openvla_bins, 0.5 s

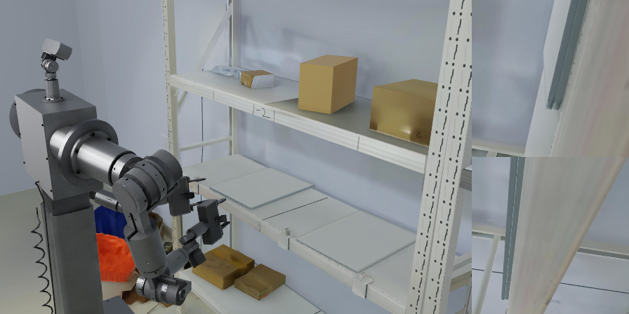R -47 232 2210, 47 -25 85, 15 97 20, 96. L -144 151 2343, 87 -17 46, 10 98 16, 96. Base. Camera 961, 0 -94 -34

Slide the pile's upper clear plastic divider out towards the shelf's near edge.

122 125 150 144 118 143 255 137 131 125 148 127 138 254 128 128 128
